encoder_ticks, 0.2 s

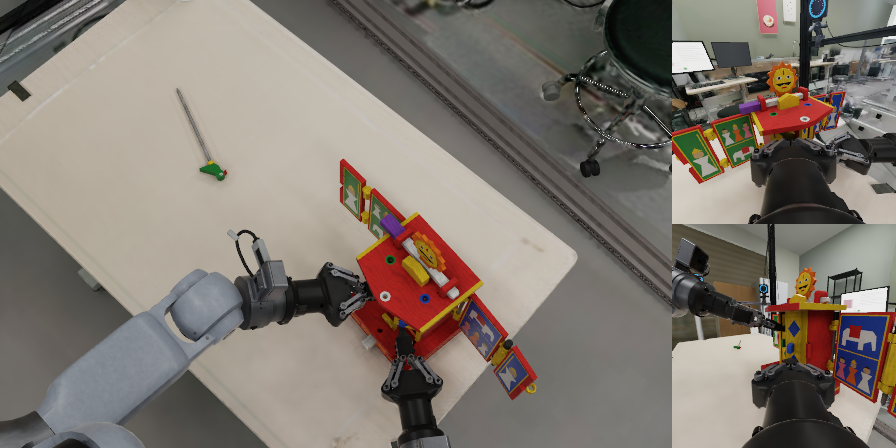R joints -46 78 -32 73 20 13 -5, 451 225 88, 57 81 -11, 82 -57 0, 0. L joints 86 -62 -43 -105 -18 13 30, 467 262 148, 82 -44 -37, -48 -88 0, 0. Camera 106 -6 1335, 28 31 -91, 74 -67 0
1528,2933,1687,2882,2276,2193,1988,0,3024,1343,1564,849,1839,2192,2393,0

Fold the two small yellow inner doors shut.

1541,2946,1688,2863,2279,2192,1983,0,3024,1343,1564,849,1839,2192,2393,0
